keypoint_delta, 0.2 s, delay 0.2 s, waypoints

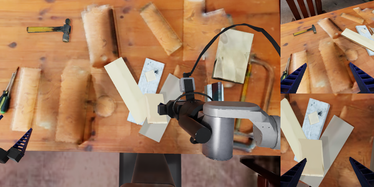R 102 688 20, -21 93 29, 98 20 6, 102. L -413 552 -49, 31 59 75, 92 0 -38, 103. Camera 833, -4 100 8, 100 4 0

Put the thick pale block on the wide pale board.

R435501491503507490513498502
